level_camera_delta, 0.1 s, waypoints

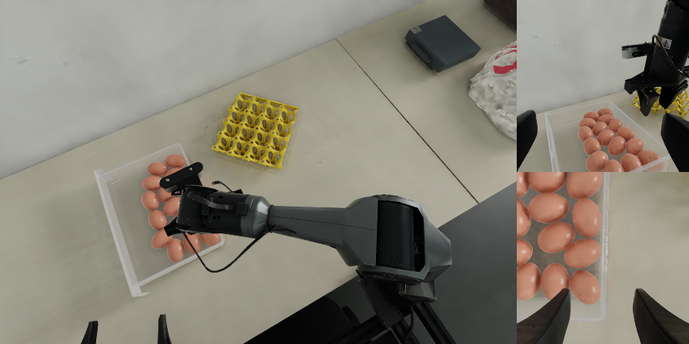R -120 602 155, -13 97 22, 88 1 47, 49. L -216 508 -57, -8 1 100, 99 11 8, 99. Camera 755, -1 92 39, 100 1 0

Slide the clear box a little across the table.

R502524499508501504499
